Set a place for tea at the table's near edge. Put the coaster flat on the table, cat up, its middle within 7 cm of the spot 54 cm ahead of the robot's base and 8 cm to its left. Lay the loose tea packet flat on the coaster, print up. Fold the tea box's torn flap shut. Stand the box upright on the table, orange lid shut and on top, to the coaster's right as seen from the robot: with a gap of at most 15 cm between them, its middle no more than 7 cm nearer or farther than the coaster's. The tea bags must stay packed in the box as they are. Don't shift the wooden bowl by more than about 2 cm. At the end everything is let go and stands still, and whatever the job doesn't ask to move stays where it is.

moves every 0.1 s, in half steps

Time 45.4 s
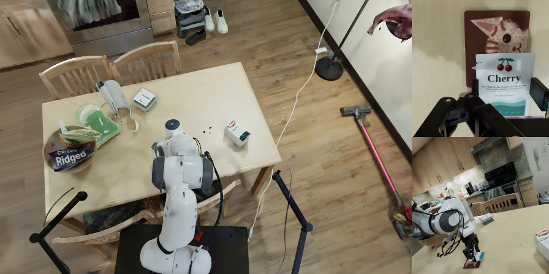C563 R465892417500600495457504590063e483743340

R460502473511504499490
R467498483511504499490
R475498492511504499490
R483500501511502499490
R486500507511502499490
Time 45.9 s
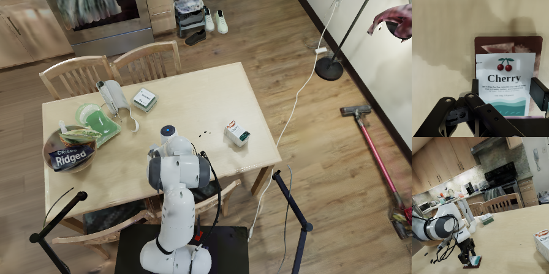C563 R460895411500600495457504590063e481743340

R487504510511502499490
R485506511510502501490
R482510511510502501490
R483512514510502501490
R484510515510502501490
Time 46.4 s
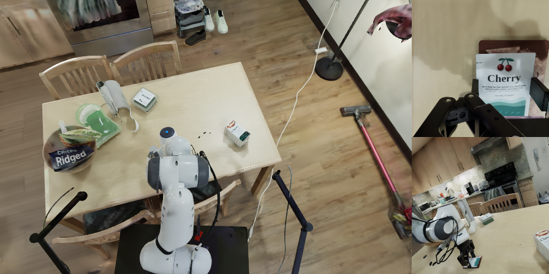C563 R460897410501600495457504590063e480743341

R484506518511502502490
R486502520511502502490
R486502517510502501490
R486502517510502501490
R486502517509502502490
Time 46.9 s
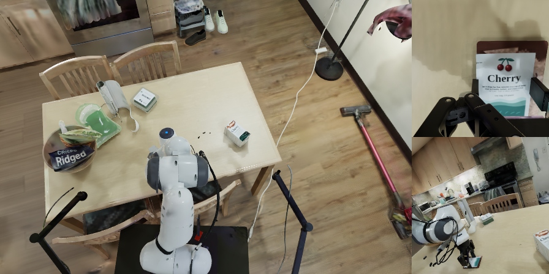C563 R459897411501600497458503591063e479744341

R488502514509502502490
R492500509
R496500505503502500525
R499498502500500500525
R499498502500500500525
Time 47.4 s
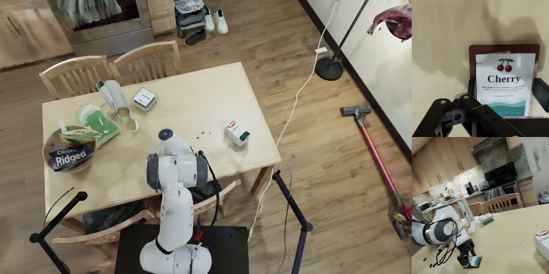C563 R458898412500600500459500591075e479744341

R502498501500500500517
R502498501500500500509
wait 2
R503476503
R504452501
R522412505500506500500
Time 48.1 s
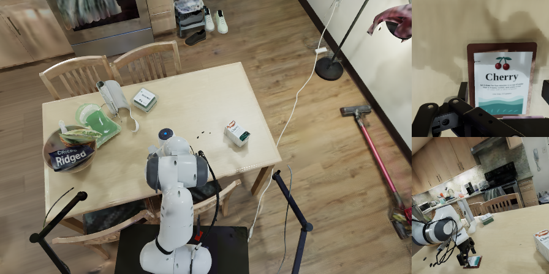C563 R458896413500600501459499591088e479743340

R540378505499512502500
R574370503496524502500
R602374498494530500500
R607406495493532502500
R600438491492530503500
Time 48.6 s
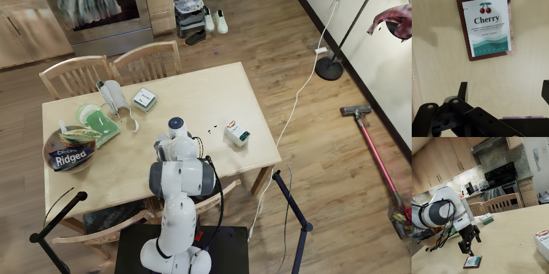C563 R475877419501600504475497597088e484734332

R589462492492528503500
R560478488492520503500
R559480495493520505500
R564476502493522505500
R577472508493526505500
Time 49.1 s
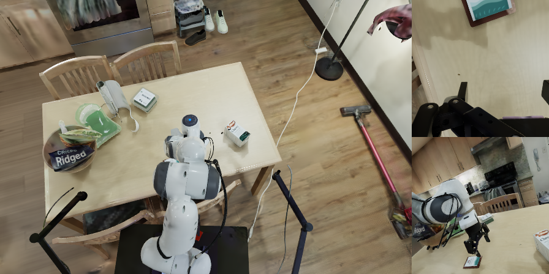C563 R490874420501600503490497599088e489732329

R563476507495522503500
R563476509495524503500
R565478511493526505500
R573478513493528505500
R559482511493524505500
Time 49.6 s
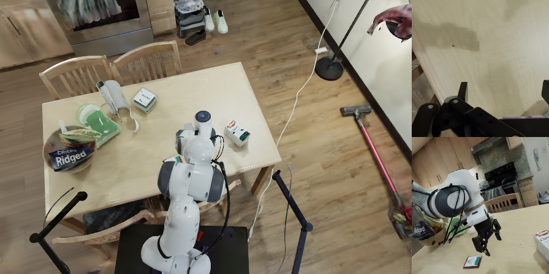C563 R505870423503600503505497600088e492733329

R561486512495524506500
R564488515493526508500
R574490518493530508500
R558492515493524508500
R561492518495524506500
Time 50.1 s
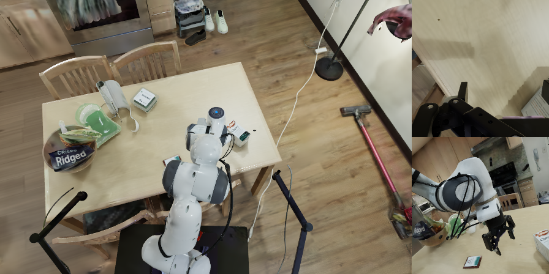C563 R519867425503600502520497598088e496734329

R562492519496526507500
R573490523495528509500
R555492518495524509500
R560492520495524509500
R563492522495526509500
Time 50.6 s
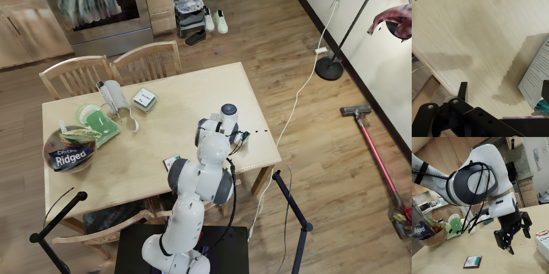C563 R533865428503600502534497594088e499737331

R571490524495530509500
R557492520496524507500
R560494522496524507500
R563494522495526509500
R573490526497528510500
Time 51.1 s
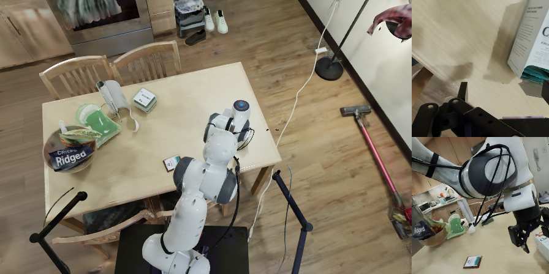C563 R547863431504600501549497587088e503741333

R557494523497522510500
R559498524498522509500
R553500524498522509500
R549502523498522509500
R544502522497520510500
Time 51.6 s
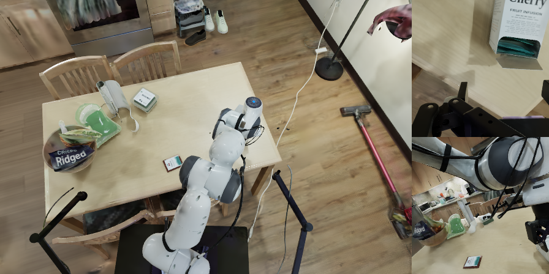C563 R560861434505600501560496580088e507746336

R536502520498518511500
R520502517498512511500
R512508513499510510500
R507512511498508509500
R506514508498508509500
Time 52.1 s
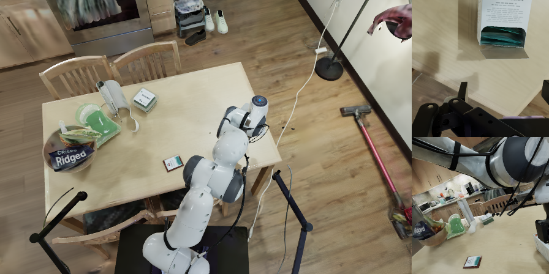C563 R566862435504600501565496576088e510751338

R506514508497508510500
R508512507498508511500
R508512507499508510500
R506510508499506510500
R500508506499504510500
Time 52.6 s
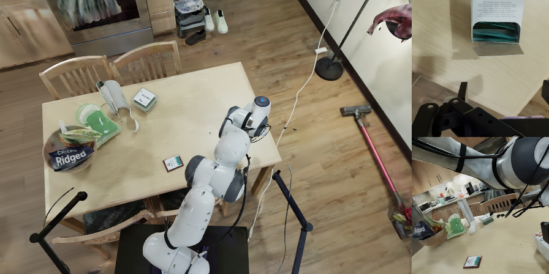C563 R569864436504600501568496573088e511754339

R495504506499504510500
R492502503498504511500
R490500502498502511500
R490500502498502509500
R490500502498502509500
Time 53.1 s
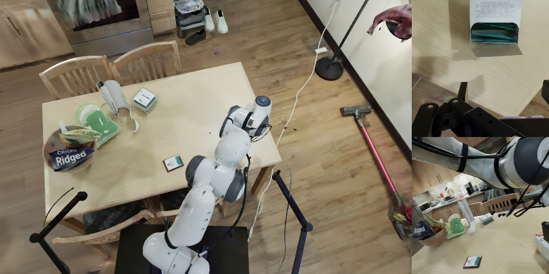C563 R569864437503600500569498573088e512755339

R493502502499502507500
R496502502499500507500
hold
hold
hold
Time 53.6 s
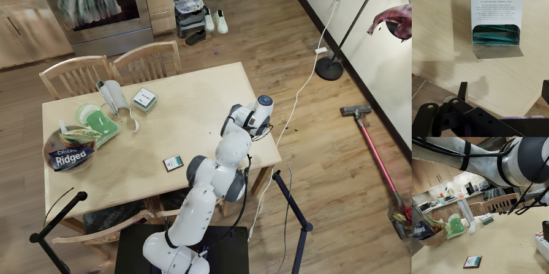C563 R569865437500600500569500572088e512756340

hold
R496498499
hold
hold
hold
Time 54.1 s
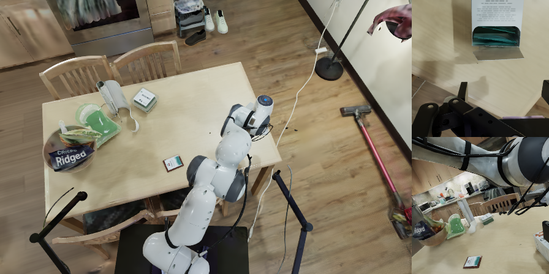C563 R568865437499600500569500573088e512756340

hold
R495518496501504498460
R490540494501506498460
R490562497501506498460
R494576500501506498460
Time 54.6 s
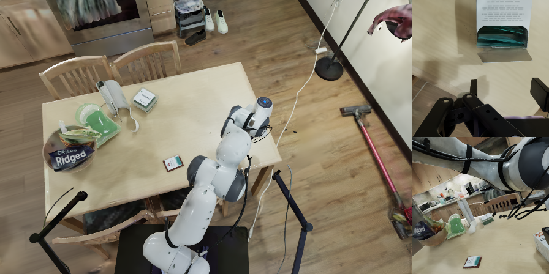C563 R567869436498600499569502572062e513757340

R499560504503506497464
R502540507504506495472
R500516516504504495481
R497500519504504495490
R493496523504504495500
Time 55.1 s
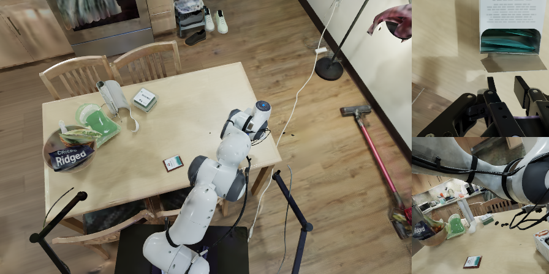C563 R566875435498600498569503572029e513760342

R490494523504504495500
R492494522504504495500
R490494521502506494500
R492492519502506494500
R493490518501506496500
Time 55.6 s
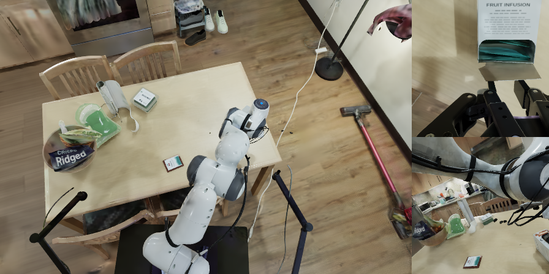C563 R564874438498600500569502572029e512760342

R493490518501504496500
R491490516
R488492516
R487494515
R487498515
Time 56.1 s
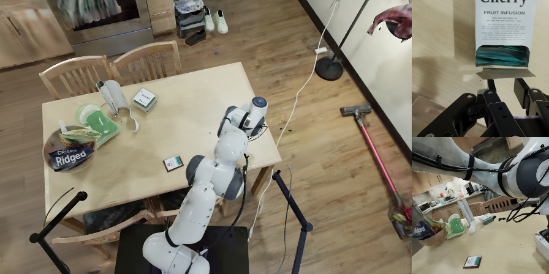C563 R563872441499600501569501572029e511760343

R487500515
R486504517
R484508518
R486514520
R485516521
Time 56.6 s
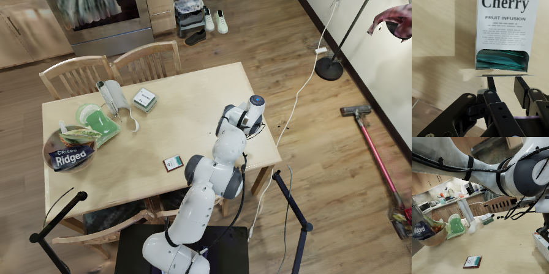C563 R560872443498600501569501572029e510761343

R490514518498504496500
R491514516498504496500
R493516515498504496500
R494516513498506496500
R495520512498506496500
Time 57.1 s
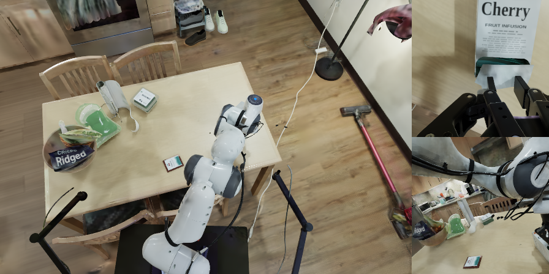C563 R558874445498600501569501572029e510763344

R495522512
R497522510
R498518509
R498518509
R499518507
R499518507
R499518507
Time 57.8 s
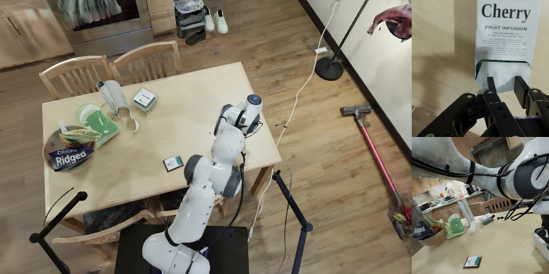C563 R558874445498600500570501572029e510764345

R499518507
R499518507
R499518504
R499518504
R499518504
R499518504
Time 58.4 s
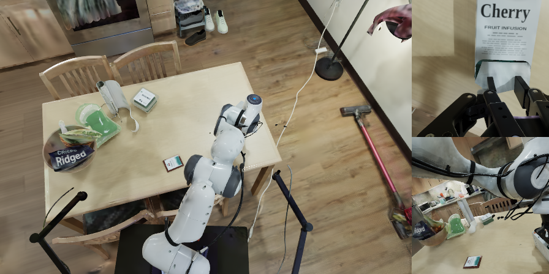C563 R558874446499600501570501571029e510764345

R498494506500502497540
R496470507500502497540
R477466527507504504540
R457466547512506510540
R443468557515506516538
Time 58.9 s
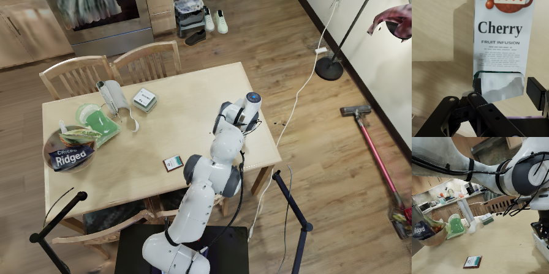C563 R554872450496600504571500571062e509764345

R441476560517506517530
R448484558518508516521
R457492553517508514513
R470498548516508512500
R479500546515506507500
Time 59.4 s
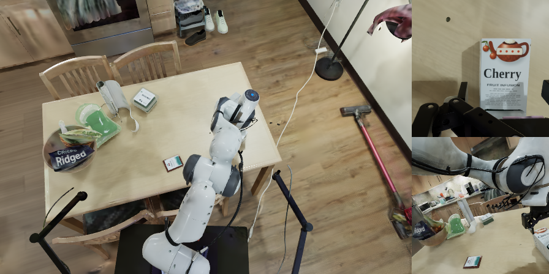C563 R543869459486598513572502569088e509765346

R490502536512506505500
R494506532510506503500
R497508529510506503500
R495512527510504503500
R496512526509504502500
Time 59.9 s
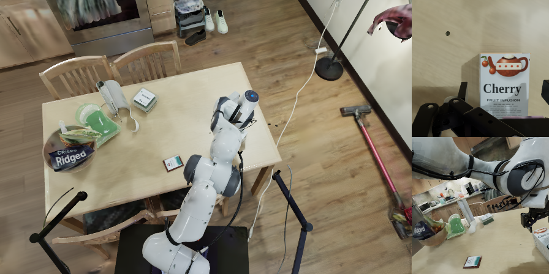C563 R540870462482597516573502568088e509767346

R496512526510504501500
R496512526510504501500
R499508523510504501500
R503504518507502501500
R505500515506502500500
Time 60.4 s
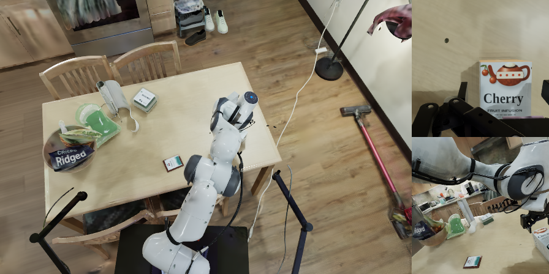C563 R539872464481596518574502568088e509769347

R507498514506502500500
R505498512
R504498511
R505498510
R503500508
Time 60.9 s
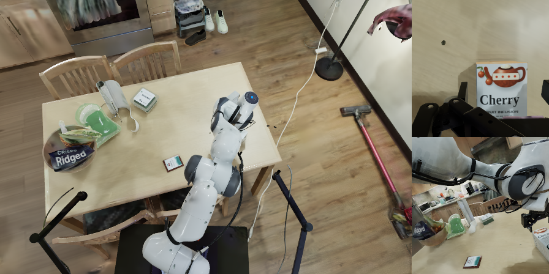C563 R539872465481596520574501567088e510769347

R502500504
hold
hold
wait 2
R500514500
R500528497
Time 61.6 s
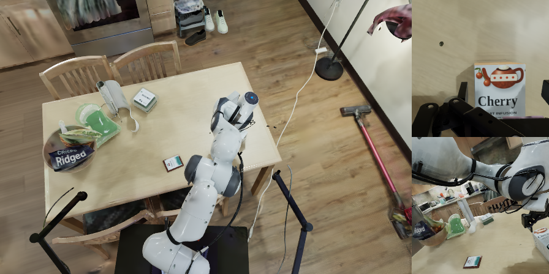C563 R539872466481596520574500567088e510770347

R500542497500502500500
R501548498
R500544500
R500536500
R500522503
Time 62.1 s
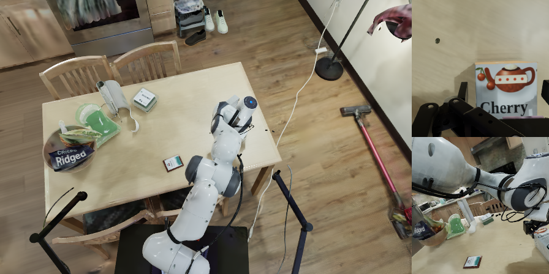C563 R539880465481596520575501566088e510774348

R500516503
R500514503501502498500
R500516503
R499518502
R497518500
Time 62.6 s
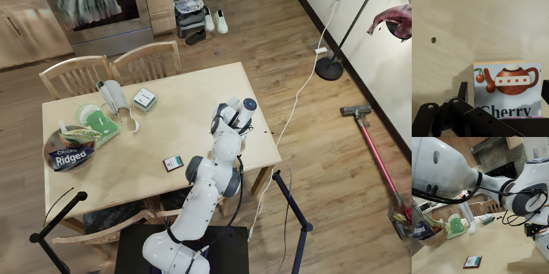C563 R540884465482596521576500566088e510775349

R497512500
R497506500
hold
hold
hold
hold
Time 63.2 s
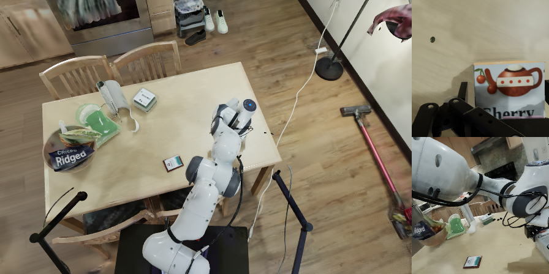C563 R540885465482596521576500565088e510776349

R499500502498500499462
R499500502498500499462
R499500502498500499465
R500500500498500499474
R501502498498502499481
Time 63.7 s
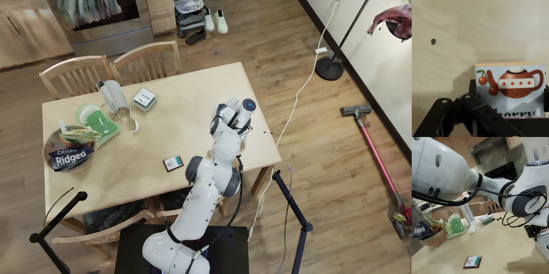C563 R539885465482596522575500566069e510776349

R503502497498502499481
R503502497498502499481
R503502497
R503502497
R503502497
R503502497
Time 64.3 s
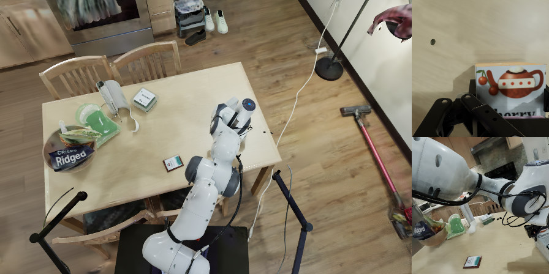C563 R539885466482596521576499565069e510776349

R503502497
R503502497
R503502497
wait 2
R491486489500494500490
R482470482500490500490
R460468461499480502490
R437468441499470502490
R427466435500466500490
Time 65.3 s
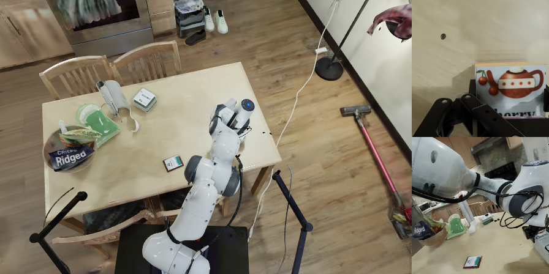C563 R536884462481596519571500570069e509772348

R415466427502464501490
R409468422502462501490
R408470416502460501490
R408470413502460501490
R410470412503458500490
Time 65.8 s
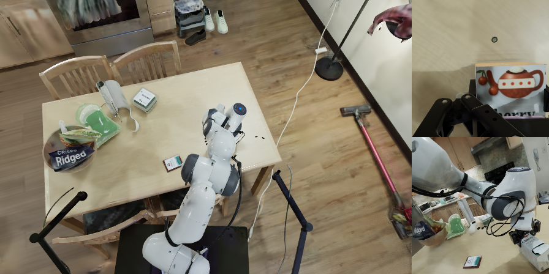C563 R522884452477596514556501583069e507761345

R412468412503458500490
R417470416503460500490
R425470422504462498490
R434472433504466498490
R444472442504470498490
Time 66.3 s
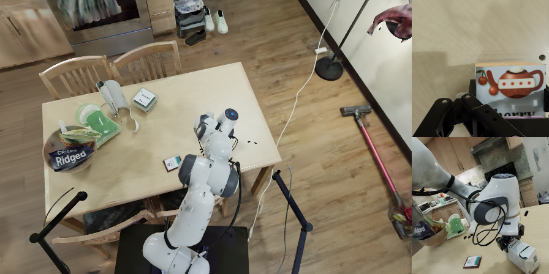C563 R510884440474596509539502592069e506752341

R454474452504476498490
R464480462504480498490
R471484470504482498490
R475488476504484498490
R476490479504486498490
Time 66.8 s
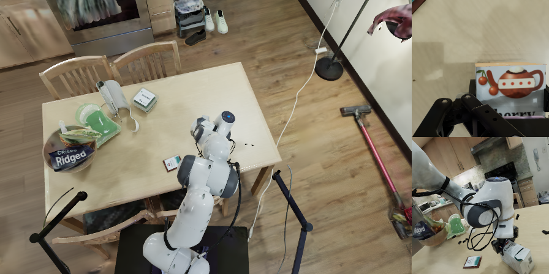C563 R506885436473596508533502595069e505750339

R474494478504486498490
R471500475503486500490
R471500475503486500490
R471500475502488501490
R473500477500488500490
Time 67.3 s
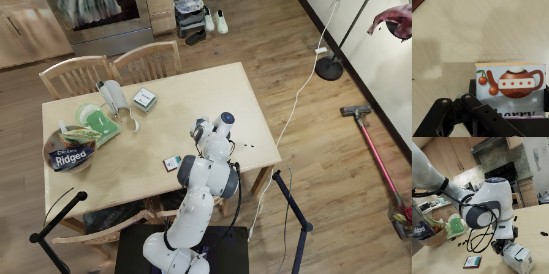C563 R506885436474596509531500595069e505749339

R471500478500488500490
R471500478500488500490
R471498478500488500490
R473498477500490500490
R473498477500490500519
R473498477500490500519
R474498478498490493519
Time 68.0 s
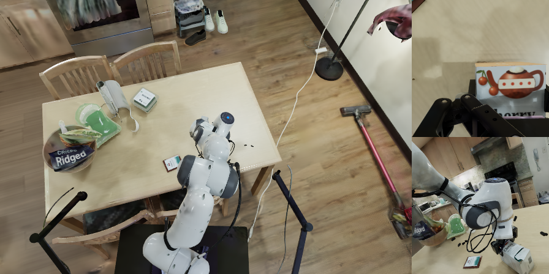C563 R506885435474596508530500595073e504749339

R474498478496490486519
R484490488494492474510
R491482498492496464500
R494478500491498458500
R496476502492498457500
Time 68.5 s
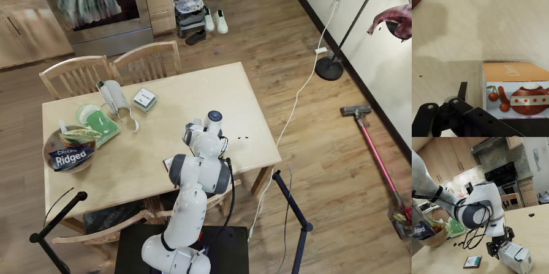C563 R503888433490600501526501596088e497748341

R499476502491498455500
R503476500491500455500
R504476498490500457500
R506476500487500457500
R507476501487500457500
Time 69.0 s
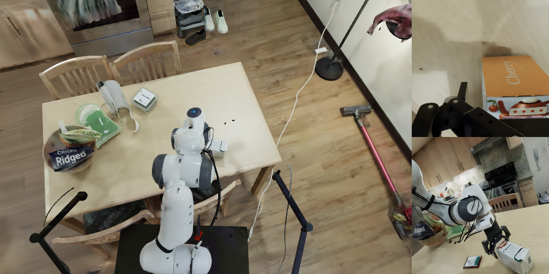C563 R504887432517598495526500597088e483748344

R507480504488500456500
R506486508488500456500
R505492510488500456500
R505496512488500456500
R507496514488500456500
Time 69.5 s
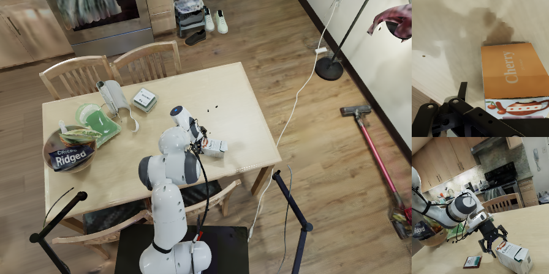C563 R504885430542590488526500596088e471751346

R505496515488500458500
R505496515490500462500
R504496517494498474500
R504496517496498483500
R505494515498500490500
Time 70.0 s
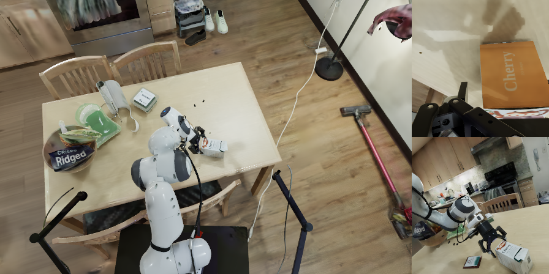C563 R504885431556581484526501596088e464757348

R507490514500500494500
R504490511
R501492508
R499494507
R496498505
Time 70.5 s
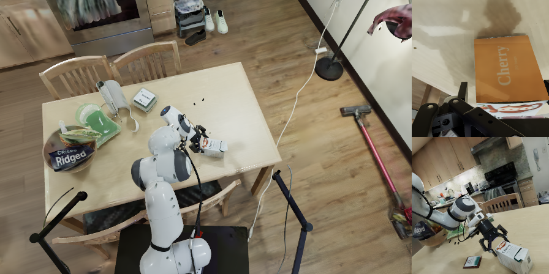C563 R506884432558580484526500596088e463757348

R495502503
R494502500
R496502499
hold
hold
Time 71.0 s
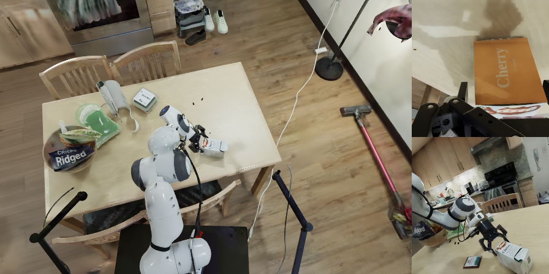C563 R505884433558580484526500597088e463758348

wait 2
R508500499
R518500500
R517500499
R514500499
R507500501
hold
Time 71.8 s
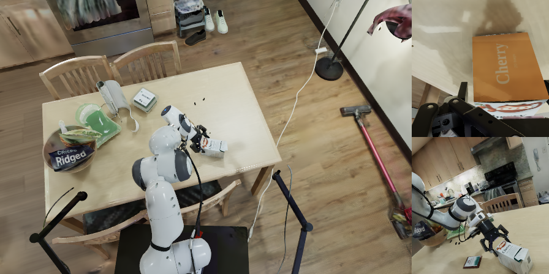C563 R507884432558580484527500596088e464758349

R502500501500498500462
R502500501500498500462
R502500501499498502465
R502500501499498502474
R500478500500498503479
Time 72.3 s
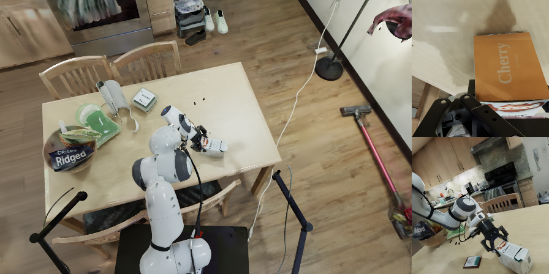C563 R507884432558580484527500596070e464757348

R500456500500498506479
R498440493504500520479
R493426484508500533490
R488428471512500547490
R483432462514500554490
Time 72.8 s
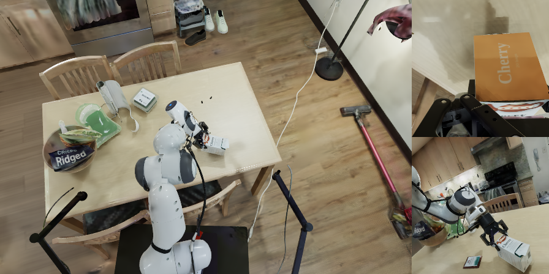C563 R508876434548587487526500597070e470750345

R479440453516500558490
R475446452515500560490
R471454451516500558490
R471458454516500558490
R471462457517500557490
